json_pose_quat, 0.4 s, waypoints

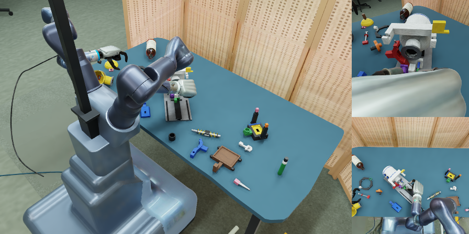R 421 0 133, 39 77 -50, 87 -49 -7, 25, tips -10 92 118, -27 114 147, -30 77 98, -43 78 81, -58 81 72. L 339 373 128, 37 -45 -82, 93 13 35, 56, tips -2 84 128, 14 127 150, 17 78 90, 32 83 76, 51 85 69. Camera -399 -758 994, 52 50 -69, 70 -71 1
{"right": {"position": [0.421, 0.000, 0.133], "rotation": [0.280, -0.756, -0.421, -0.416], "gripper": 0.025, "thumb": [-0.010, 0.092, 0.118], "index": [-0.027, 0.114, 0.147], "middle": [-0.030, 0.077, 0.098], "ring": [-0.043, 0.078, 0.081], "little": [-0.058, 0.081, 0.072]}, "left": {"position": [0.339, 0.373, 0.128], "rotation": [0.302, 0.660, 0.687, -0.036], "gripper": 0.056, "thumb": [-0.002, 0.084, 0.128], "index": [0.014, 0.127, 0.150], "middle": [0.017, 0.078, 0.090], "ring": [0.032, 0.083, 0.076], "little": [0.051, 0.085, 0.069]}}

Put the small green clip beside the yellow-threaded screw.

{"right": {"position": [0.407, 0.017, 0.045], "rotation": [0.296, -0.753, -0.420, -0.410], "gripper": 0.024, "thumb": [-0.010, 0.093, 0.117], "index": [-0.027, 0.113, 0.147]}, "left": {"rotation": [0.302, 0.660, 0.687, -0.035], "gripper": 0.060}}
